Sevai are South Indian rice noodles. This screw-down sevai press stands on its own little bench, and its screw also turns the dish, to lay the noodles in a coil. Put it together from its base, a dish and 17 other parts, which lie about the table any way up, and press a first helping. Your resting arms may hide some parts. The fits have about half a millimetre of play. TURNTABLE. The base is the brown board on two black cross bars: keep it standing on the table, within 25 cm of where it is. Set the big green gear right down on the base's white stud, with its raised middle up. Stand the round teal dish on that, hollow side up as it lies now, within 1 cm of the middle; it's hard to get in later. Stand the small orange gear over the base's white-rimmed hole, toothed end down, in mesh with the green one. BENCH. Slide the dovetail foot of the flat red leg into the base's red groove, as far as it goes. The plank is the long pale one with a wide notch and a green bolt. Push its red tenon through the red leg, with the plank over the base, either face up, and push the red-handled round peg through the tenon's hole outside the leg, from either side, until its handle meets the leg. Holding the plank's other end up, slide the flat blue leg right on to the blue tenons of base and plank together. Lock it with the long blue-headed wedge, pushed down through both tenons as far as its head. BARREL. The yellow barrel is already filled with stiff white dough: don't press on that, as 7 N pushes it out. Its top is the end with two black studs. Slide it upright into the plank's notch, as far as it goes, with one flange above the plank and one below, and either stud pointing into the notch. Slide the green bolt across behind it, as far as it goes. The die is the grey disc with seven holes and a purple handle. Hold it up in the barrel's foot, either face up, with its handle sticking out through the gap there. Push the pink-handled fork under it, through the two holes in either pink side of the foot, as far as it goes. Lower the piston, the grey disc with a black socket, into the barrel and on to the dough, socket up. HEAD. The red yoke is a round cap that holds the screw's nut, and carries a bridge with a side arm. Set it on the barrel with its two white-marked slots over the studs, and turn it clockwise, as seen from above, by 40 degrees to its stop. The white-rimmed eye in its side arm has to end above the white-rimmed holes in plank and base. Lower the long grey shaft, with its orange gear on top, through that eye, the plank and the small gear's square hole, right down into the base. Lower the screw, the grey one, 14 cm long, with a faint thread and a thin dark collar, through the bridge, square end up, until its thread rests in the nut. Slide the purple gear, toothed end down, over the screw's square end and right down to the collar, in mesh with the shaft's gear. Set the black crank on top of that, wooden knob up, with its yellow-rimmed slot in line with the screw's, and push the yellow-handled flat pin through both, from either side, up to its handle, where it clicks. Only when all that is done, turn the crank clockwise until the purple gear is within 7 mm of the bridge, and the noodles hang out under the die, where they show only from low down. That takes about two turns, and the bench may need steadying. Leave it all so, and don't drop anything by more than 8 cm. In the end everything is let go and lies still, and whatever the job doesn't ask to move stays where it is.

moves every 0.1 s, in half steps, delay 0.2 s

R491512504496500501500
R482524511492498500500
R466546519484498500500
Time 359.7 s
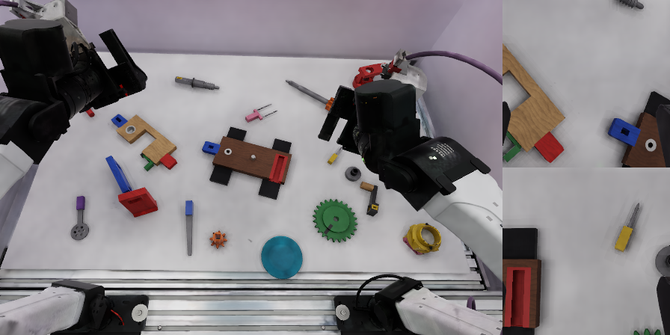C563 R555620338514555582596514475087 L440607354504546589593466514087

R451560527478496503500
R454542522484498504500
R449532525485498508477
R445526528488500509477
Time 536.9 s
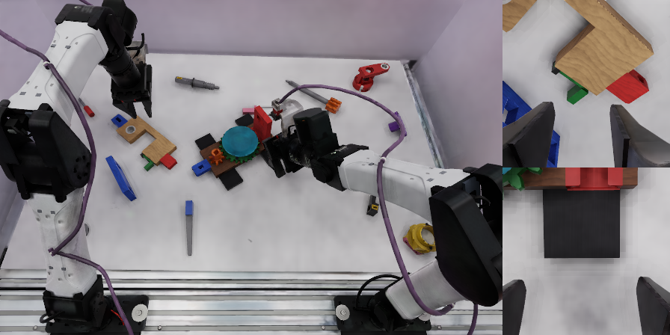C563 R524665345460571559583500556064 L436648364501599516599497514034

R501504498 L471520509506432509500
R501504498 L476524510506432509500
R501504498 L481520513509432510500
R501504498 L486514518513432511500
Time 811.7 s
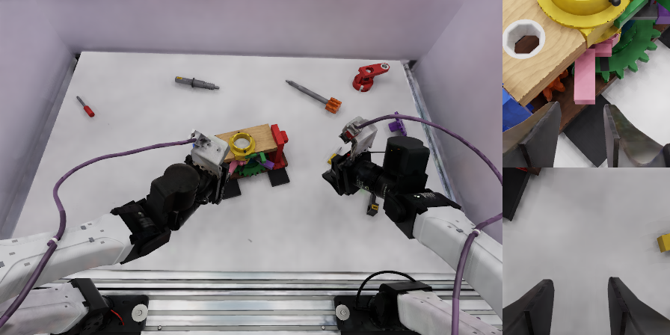C563 R554655331451556567581501559032 L490647327546537580587498451027

R585510495481538490500 L493474512463506509483
R588504499483540488500 L495476514457508509500
R589498503483540488500 L497488513447510509500
R580492507487536489500 L498504509447510511500
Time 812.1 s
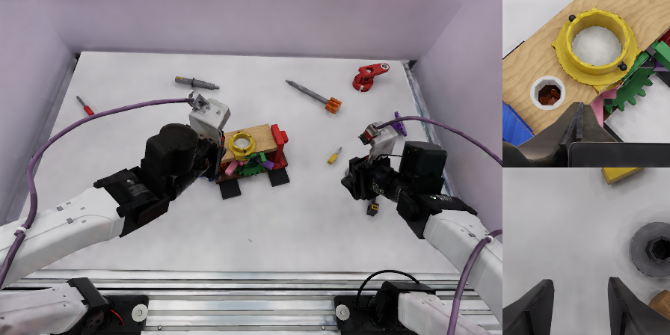C563 R567658328465565568590503544032 L490634334547542578587493452000

R556508525492526492500 L499512515440508509500
R526528539494516493500 L500522510434508506500
R512526538495510495500 L503528520429508503500
R510508539501510496500 L502532524426506500500
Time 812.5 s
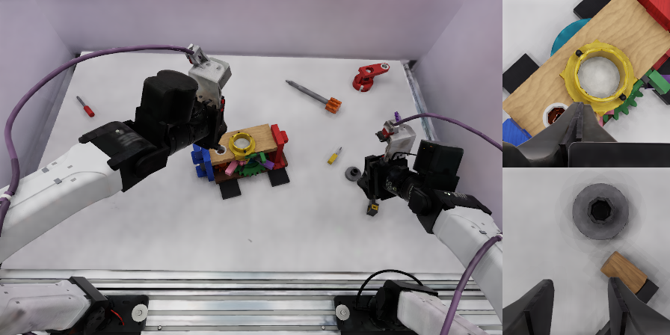C563 R576660328477570567595502531032 L491625342548554569586485451000

R509484537509508496500 L502550516423504496500
R509476537512508497500 L506560509422504492500
R508478533512508497500 L507574504421502491500
R508480531510508498500 L507580504423500488500
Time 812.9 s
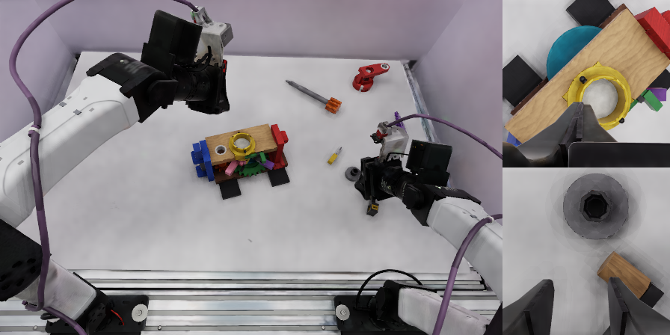C563 R577665328478573564595503530032 L492623354550567554585471457000

R505482528508506498500 L508588506424498486500
R503488520506504499500 L510592508426496483500
R502496510 L510598506430494482500
L511600503432492482500
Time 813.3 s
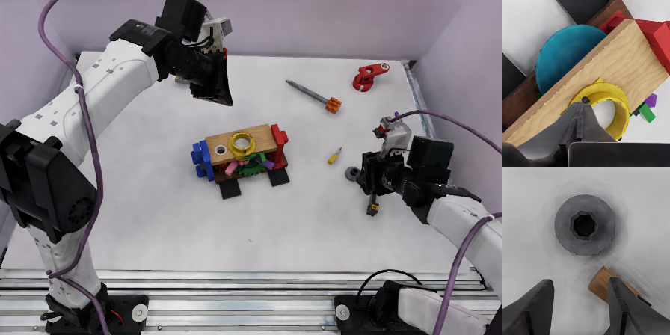C563 R578662332480571568596501527032 L493631362554576536584455468000

R501506496 L510580491443494485500
R499504496 L512578489447494484500
R499504496 L512578491449494484500
R499504496 L511580495453494483500
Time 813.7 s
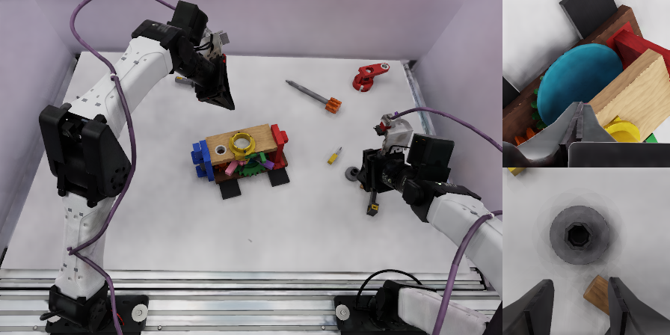C563 R578662333481570569597500526032 L494644369559578521581443484000

R499504496 L513586493455494486500
R499504496 L512582481458496490500
R499504496 L515564476465498492500
R499504496 L517546477473500490500
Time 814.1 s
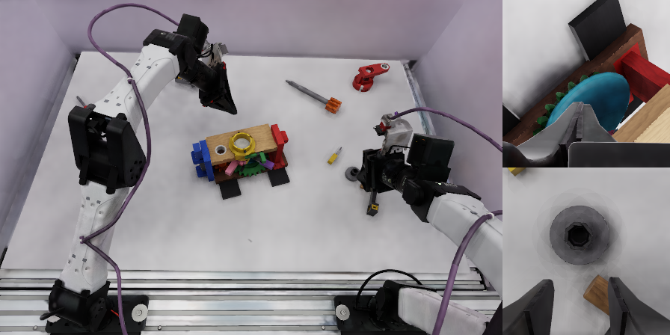C563 R578662333481570569597500526032 L495655373563577512577437495000

R499504496 L515532476478500493500
R499504496 L517530475480500495500
R499504496 L519530477483500496500
R499502496 L521534476483502496500
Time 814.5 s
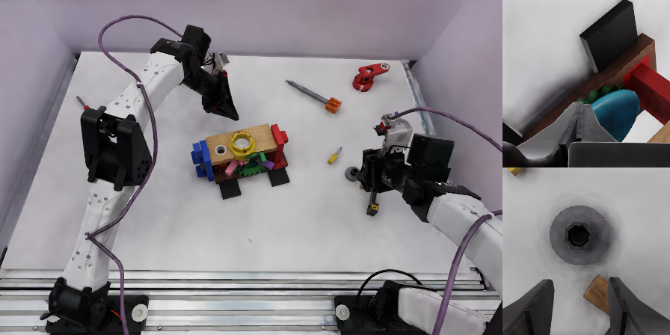C563 R578662333481570569597500526032 L496660373565576508576435500000

R499504496 L521540476481502497500
R499504496 L520544474481502498500
R499502496 L522542474483502498500
R499502496 L522532472483502498500
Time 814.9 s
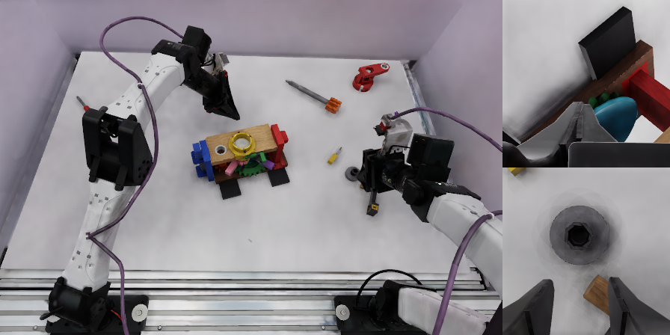C563 R578662333481570569597500526032 L497662374565575509575434501000

R499504496 L520526472485504498500
R499502496 L519528467483504498500
R499502496 L517528467483504498500
R499502496 L515528468483504498500
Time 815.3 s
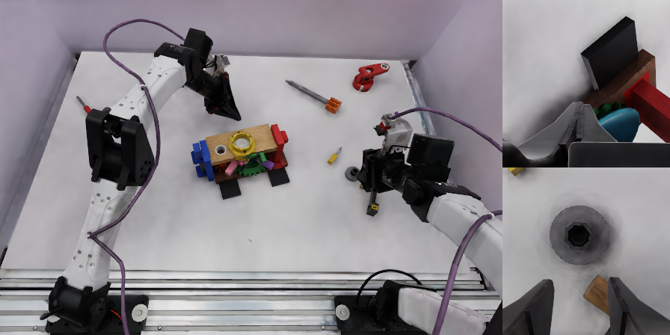C563 R578662333481570569597500526032 L498663375566575510575434502000

R499502496 L514528466481504498500
R499502496 L513526468484504500500
R499502496 L510522473486504501500
L501516479488502501500
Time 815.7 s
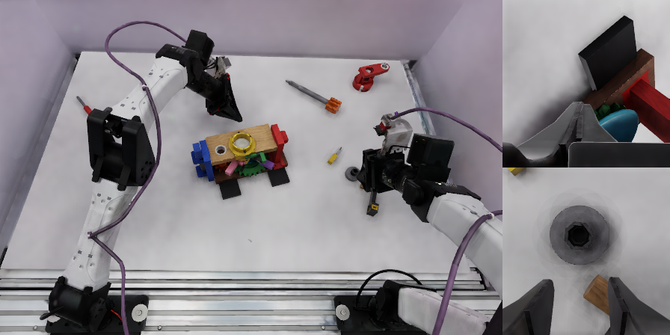C563 R578662333481570569597500526032 L499664374567574508574433502000

L497508488492500502500
L493498498
L495494503
L495494505
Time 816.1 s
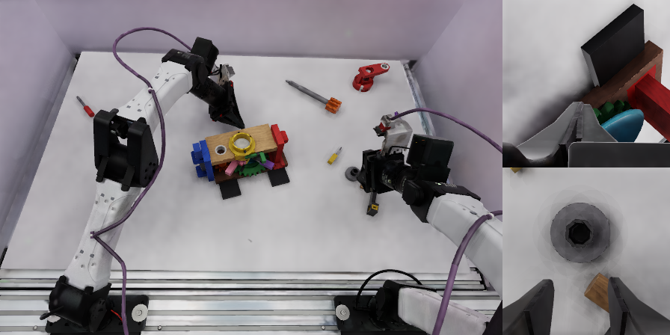C563 R578662332481571568597500526032 L500667370566575502575434505000

L498494507
L498494509
L498494509
L498494507
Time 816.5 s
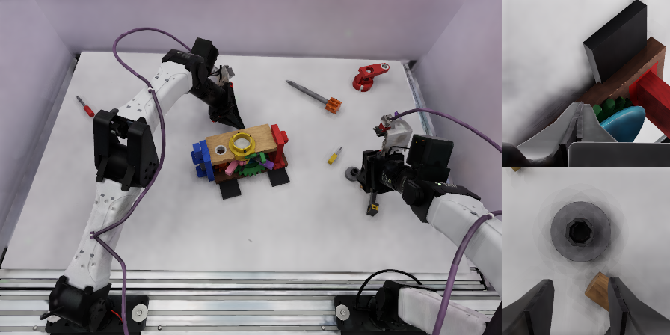C563 R578662332481571568597501526032 L500667370566575501575434506000

L499496506
L501498504
L501498504
L501498504
L499498504
L499498504
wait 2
L502496501504500499500
L506496499507500496500
L504496491505500497500
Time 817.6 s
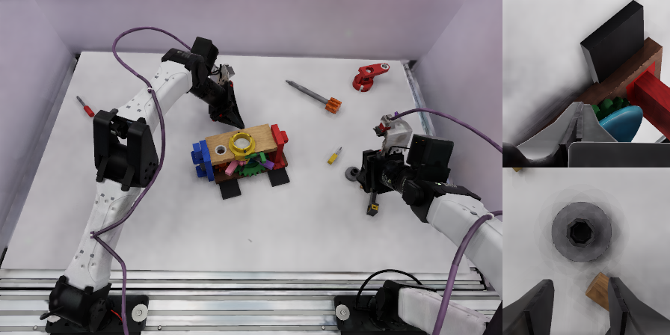C563 R578662332481571568596501526032 L500667370566575502575434506000

L502490481
L504462484507498496500
L509446487513500495500
L511442487513500495500
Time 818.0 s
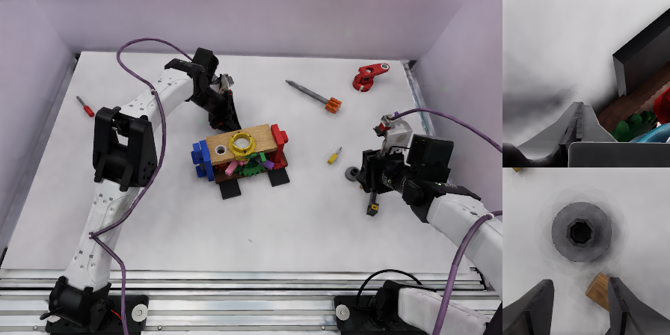C563 R578662332481571568596501526032 L499674368565576500575435508000

L515450484511500495500
L516462480508502498500
L515468476506502499500
L512470481
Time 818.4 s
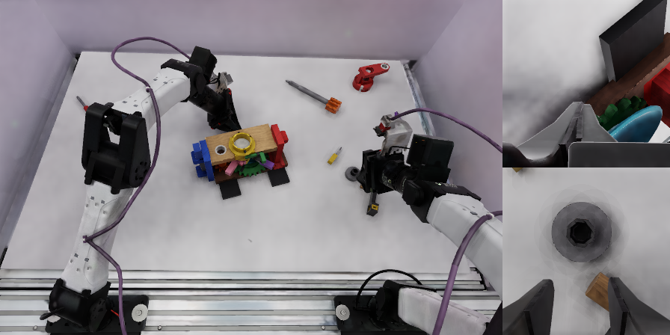C563 R578662332481571568596501526032 L500670366567575502574433507000

L507468480
L507464480
L507464478504500499500
L508464482
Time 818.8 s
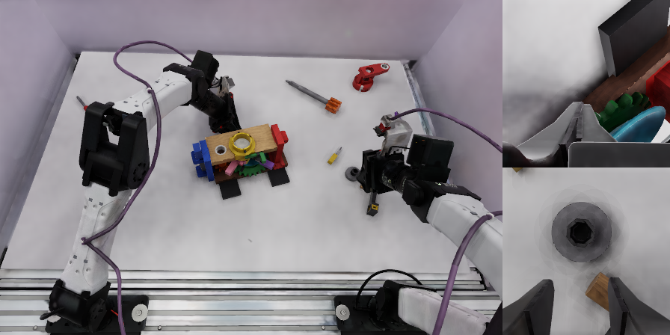C563 R578662332481571568596501526032 L501671364567575501574434507000

L509466487
L507470486
L505470486
L505470486
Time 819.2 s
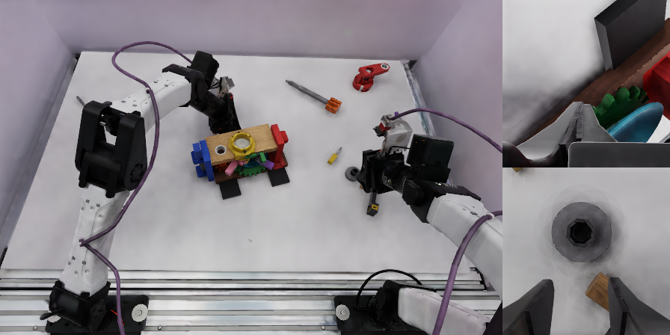C563 R578662332481571568596501526032 L501670363567574502574433507000

L505468486
L505470488
L507476488
L504492491
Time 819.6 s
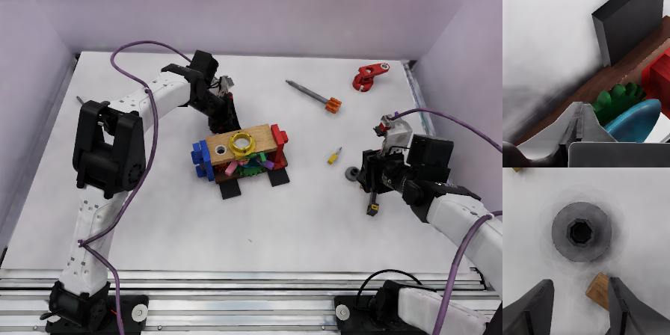C563 R578662332481571568596501526032 L501669362567575503574433506000

L497506495
L493514498
L494512499
L494512501
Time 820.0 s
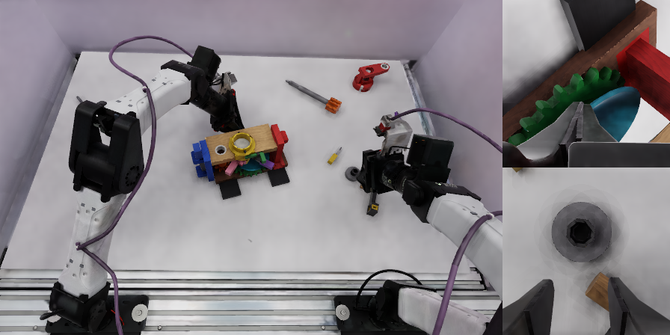C563 R578662332481571568596501526032 L502665361567574504574433504000

L495512503
L497512503
L498510500
L498510500
L500510500
L500510500
R499504504500494498500 L500510500
R498508509500488498500 L500510500
R497512511500480500500 L500508500
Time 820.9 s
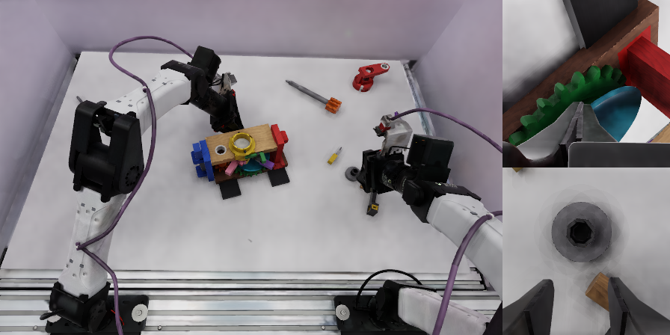C563 R578662332481571568596500526032 L502665361567574503574433505000

R496516516498474500500 L500508500
R498516523500474500500 L500504500
R494508532504472499500
R491502539506478501500
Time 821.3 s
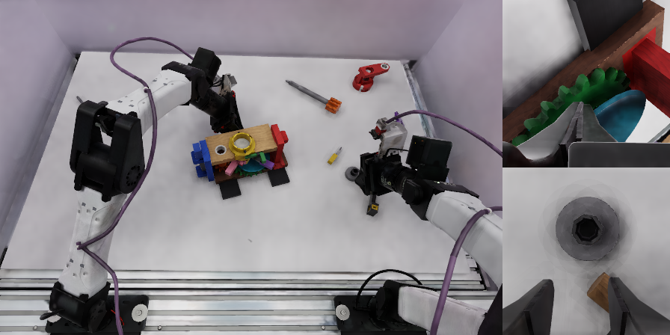C563 R577665332476572565594501534032 L502666360567574502574433505000

R492498541508486500500
R494496541510492500500
R496496542510496500500
R496494542510498500500
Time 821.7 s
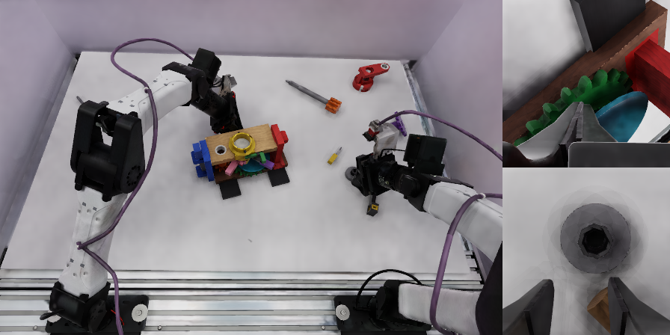C563 R576669333470574560591502542032 L502667360567575502574433505000

R494496543508498500500
R494494541508498500500
R495488538508498500500
R496486534508500500500
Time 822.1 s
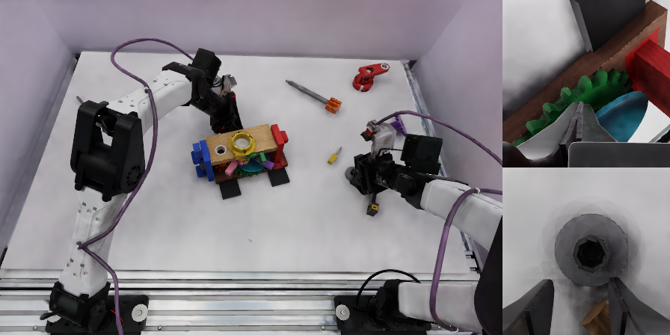C563 R576671335470574560590502543032 L502667360567575502574433505000

R497486530508500500500
R497486528508500500500
R498486527508500500500
R498488523506500501500
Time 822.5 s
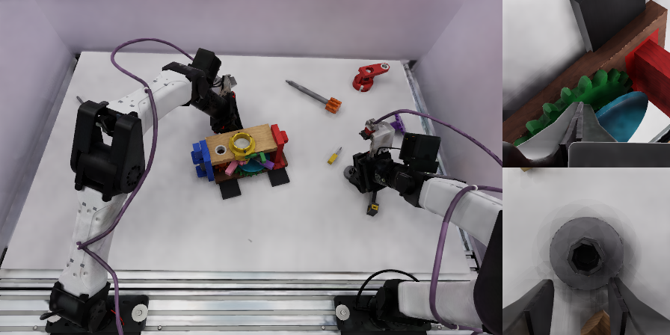C563 R576671336469573561590501544032 L502667360567575502574433505000

R500492516
R500496508
hold
hold
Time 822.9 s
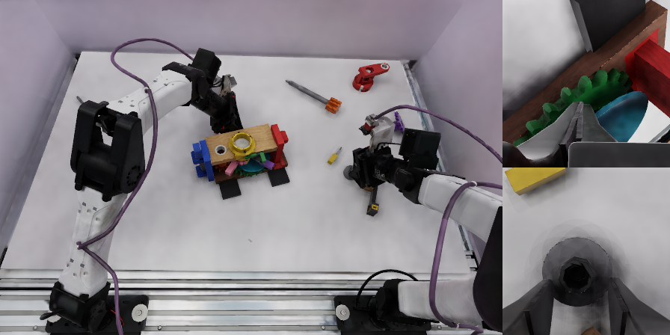C563 R575669339469571563590499544032 L502667360567575502574433505000

hold
R500502498498500500468
R500502498498500500468
R500502498498500500479
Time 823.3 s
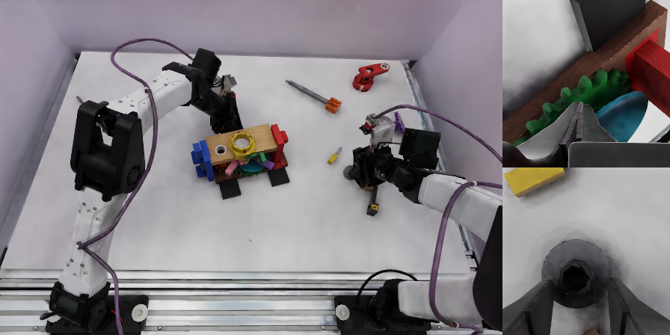C563 R575669339469571563590500544027 L502667360567575502574433505000

R499502496498500500483
R499502496498500500483
R501502496500500500483
R501490496
R499478496
R499460496
R499444496
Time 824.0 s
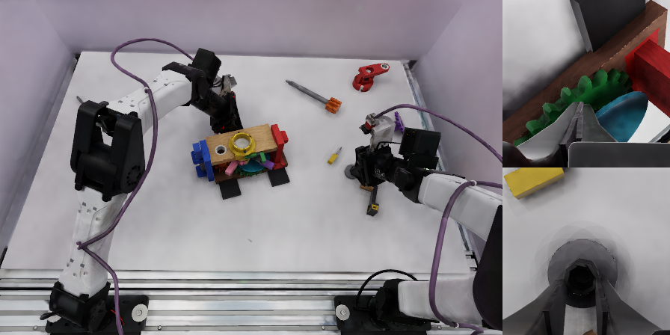C563 R575669339469571563590500544018 L502667360567575502574433505000

R500432498
R501434494
R500458490
R499480486
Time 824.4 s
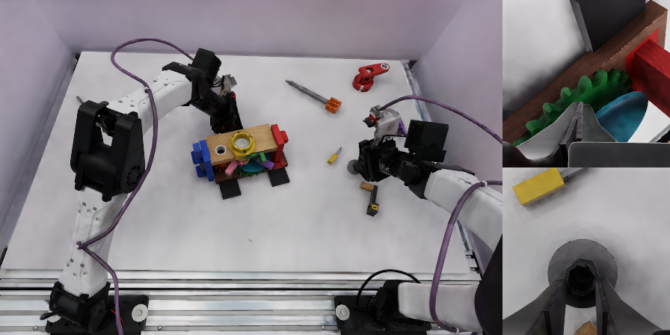C563 R576662341469570564590499544018 L502667360567575502574433505000

R498496484
R499496488
R500494492
R499492496
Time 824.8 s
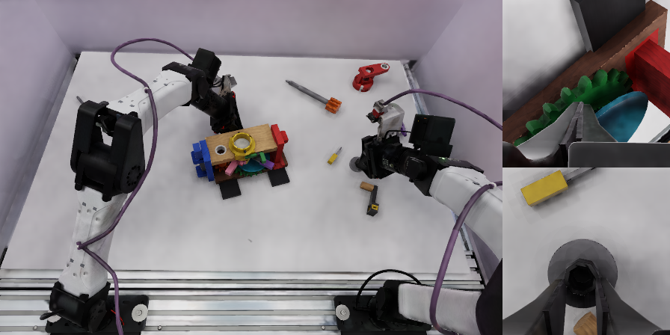C563 R575659340469571563590500544018 L502667360567574502574433505000

R500492498
R500494500
hold
hold
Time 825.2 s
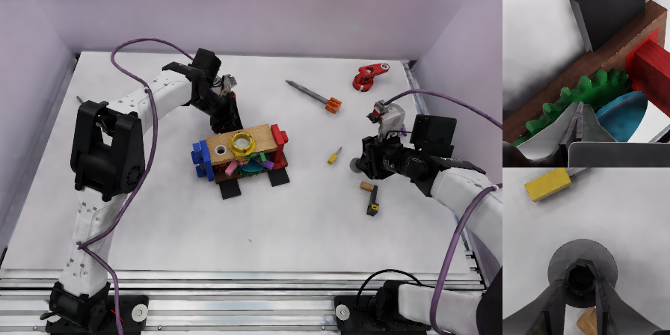C563 R575658339469571563590500544018 L502667360567574502574433505000

hold
R489502499498502500490 L493494506499502502500
R478500495499504502490 L484490512495504503500
R454500489500502502490 L469476526499502504500
R436500483 L451484535504502507500
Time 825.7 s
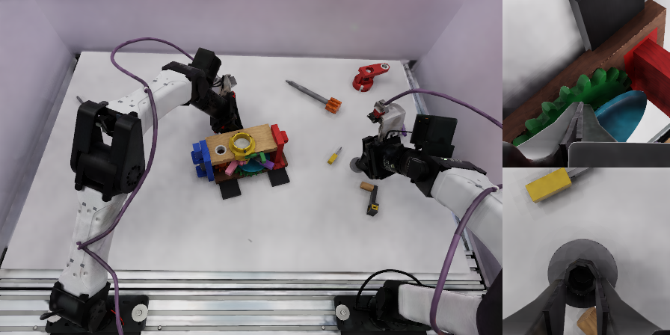C563 R575658339469571563590500544018 L502665361567574502574433505000

R425502479504500501490 L431492521505500513500
R421504482507498502490 L423488515510498516500
R436504489509498502490 L430486507513498518500
R451512494510500500490 L428466501517498520500
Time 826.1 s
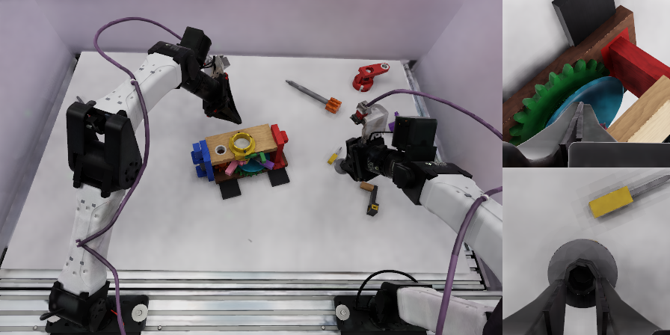C563 R562656336464570562587502549018 L497657367567574507574433503000

R460522497508500500490 L423444496524498523500
R466530496508500500490 L416428494530496523500
R480524501508502500490 L433446496523496519500
R494536501503504497490 L431456494524496521500
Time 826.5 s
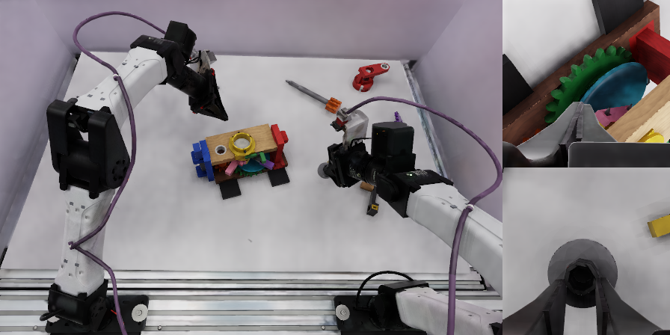C563 R552657333459568562585502553018 L488653368563577513578437501000

R508546498499506496490 L429466495524496523500
R513560493495506495490 L418470485523494525500
R510556491493506496490 L435472493520496522500
R510540498497506495490 L431460494526494522500
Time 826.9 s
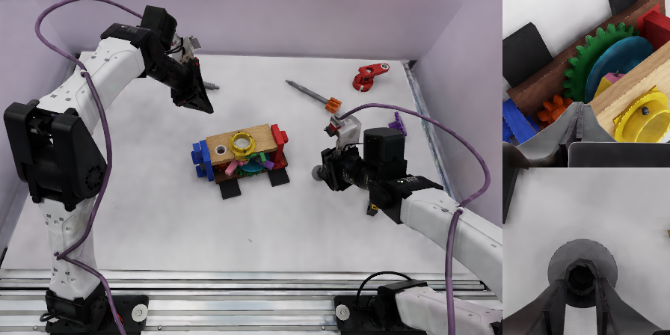C563 R550660332458567562584502554018 L479644365557579521581442498000

R509522504501506496490 L427462489527494524500
R508514506503504495490 L416466477525494527500
R507516502501504496490 L432472490522494523500
R509518502 L428470491524494523500
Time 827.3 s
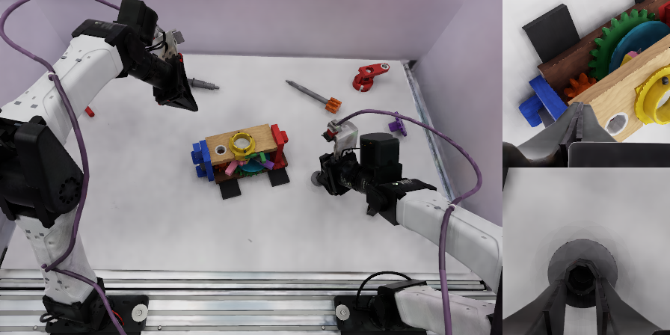C563 R550664331459568560584503554018 L470638362551581529585448496000

R506518501 L426476483525492525500
R506514499 L416482469524492529500
R502506500 L430482482521492526500
L428474485523492527500
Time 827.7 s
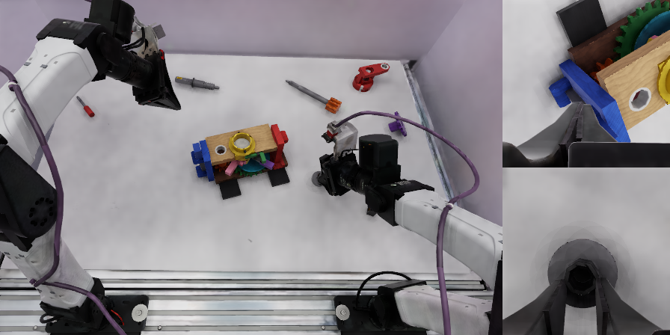C563 R551666332461569561585502553018 L461632358544581538589454494000

L427480481523492527500
L415490465520490530500
L428492475517492527500
L428486476519490528500
